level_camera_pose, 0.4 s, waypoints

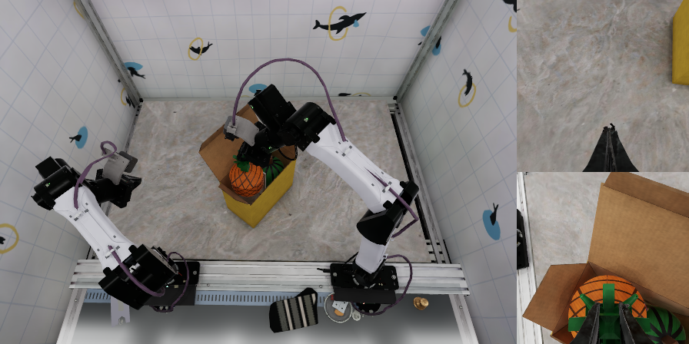R -62 623 413, -63 76 15, 26 2 97, 13. L -358 684 371, 36 71 60, 86 -1 -51, 0. Camera 946, -3 87 50, 100 3 0
R484656353437576515526502597013 L410671343536571560586499449000

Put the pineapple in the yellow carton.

R484676353434573518526500596000
